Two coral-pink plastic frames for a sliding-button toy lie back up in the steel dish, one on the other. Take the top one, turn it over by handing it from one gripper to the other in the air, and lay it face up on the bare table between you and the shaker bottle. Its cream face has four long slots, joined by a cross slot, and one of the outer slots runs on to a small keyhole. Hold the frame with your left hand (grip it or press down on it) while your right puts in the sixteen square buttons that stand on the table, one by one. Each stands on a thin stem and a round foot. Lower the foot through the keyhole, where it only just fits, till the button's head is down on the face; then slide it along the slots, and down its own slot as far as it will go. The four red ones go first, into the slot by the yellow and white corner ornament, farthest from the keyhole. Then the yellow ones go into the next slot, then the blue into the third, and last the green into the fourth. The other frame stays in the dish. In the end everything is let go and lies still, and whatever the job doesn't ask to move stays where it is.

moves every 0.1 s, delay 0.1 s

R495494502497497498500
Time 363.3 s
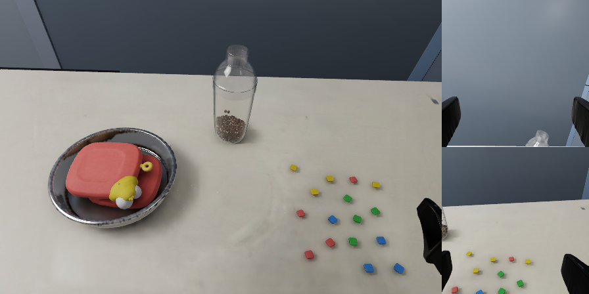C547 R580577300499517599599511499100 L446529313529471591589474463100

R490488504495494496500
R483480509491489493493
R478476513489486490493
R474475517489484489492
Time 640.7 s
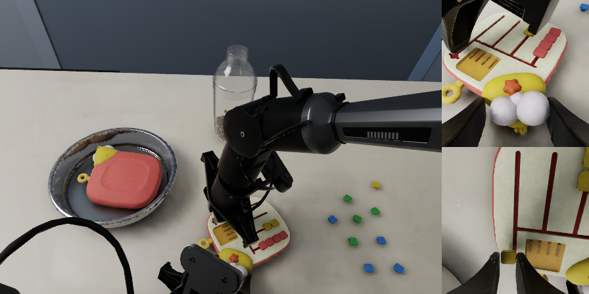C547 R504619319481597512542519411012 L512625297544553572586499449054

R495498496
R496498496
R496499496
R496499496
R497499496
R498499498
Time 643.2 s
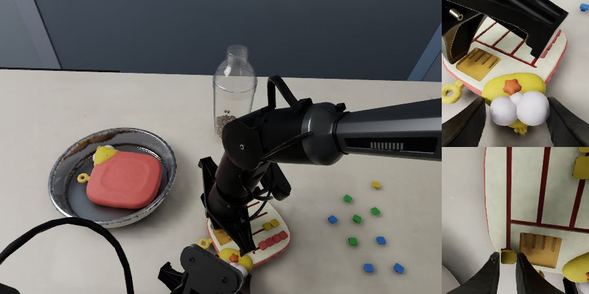C547 R503620316480597514541521411012 L512625297544553572586499449054

R504506498485498484490
R506506499484499482490
R509506500489499486490
R511507502494499491490
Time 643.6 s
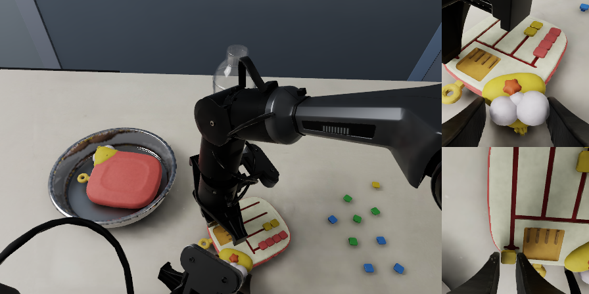C547 R502620317494600499545501411012 L512625297544553572586499449054

R512507502497500495490
R513506502498500496490
R512506502498500496490
R512506502498499496490
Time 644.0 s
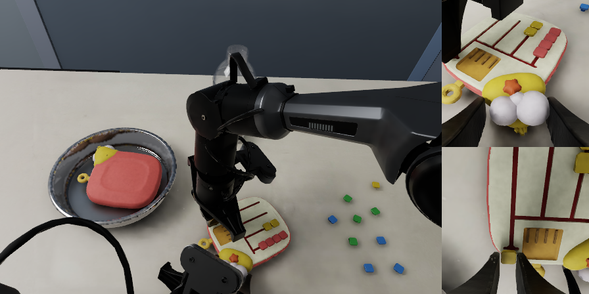C547 R502620317496600497545499411012 L512625297544553572586499449054

R510506502499499497490
R510506502499500497490
R510506502499500497490
R510506502499500497490
R509506501499499497490
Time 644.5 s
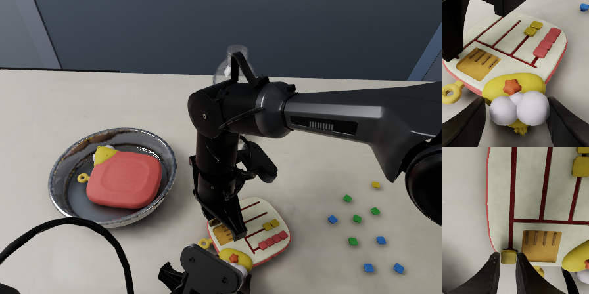C547 R503621318496600497544499410012 L512625297544553572586499449054

R507505500
R505504500
R503501501
hold
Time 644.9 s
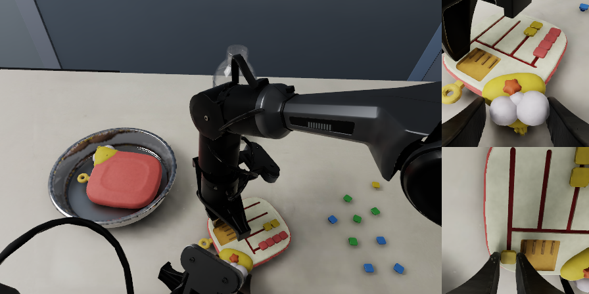C547 R505622318499600496545497411012 L512625297544553572586499448054

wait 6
R502499500
R505498502
R509498504
R513498506
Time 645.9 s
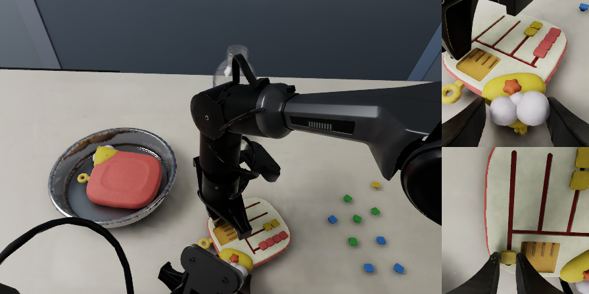C547 R506622318499600496546497411013 L512625297544553572586499448054

R514499506
R514499505
R512498504
R511498503
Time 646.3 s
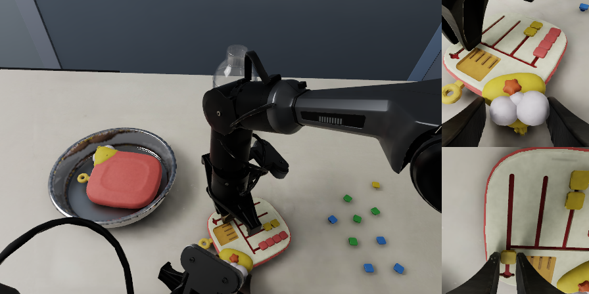C547 R509622320498600496546497411013 L512625297544553572586499448054

R510498502
R510499501
R509498500
R508498500
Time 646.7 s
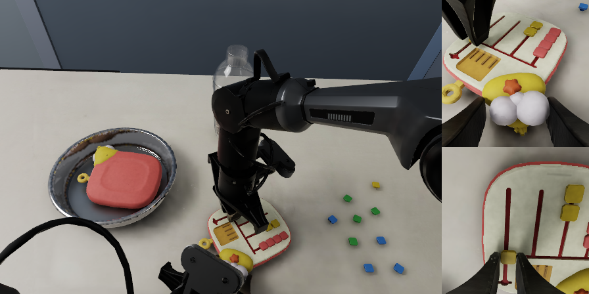C547 R512622320498600496546497411013 L512625297544553572585499448054

R505498498
R503498496
R502498494
R500498493
